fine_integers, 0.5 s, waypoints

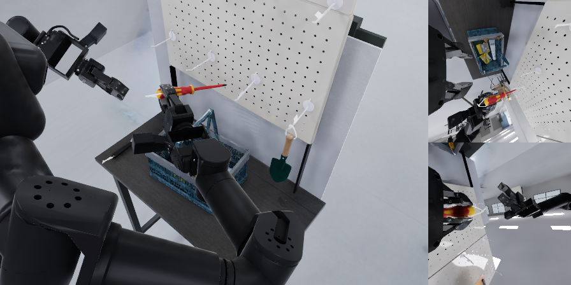R 426 50 429, 41 90 16, 13 -23 97, 31. L 380 184 380, 39 -72 -57, -19 -67 72, 59. Camera 3 -508 1013, 49 45 -75, 67 -74 0
42581,5014,42886,6038,18446,22609,3083,37972,18390,38029,22372,-133,5614,5914

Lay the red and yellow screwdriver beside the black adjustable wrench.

41267,3448,42168,2837,19352,21152,0,38910,13254,43606,19925,-230,6801,5970
